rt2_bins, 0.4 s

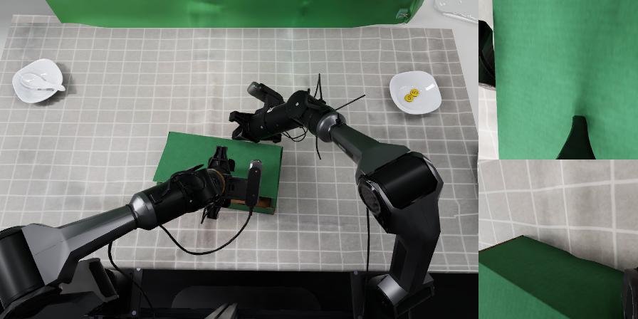R 355 26 52, 8 64 -76, -10 -76 -65, 0. L 222 49 104, 34 -14 -93, -93 12 -36, 45. Camera 2 2 856, 34 2 -94, 2 -100 -2

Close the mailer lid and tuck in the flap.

0 128 128 129 128 128 128 255 116 129 124 133 167 127 73
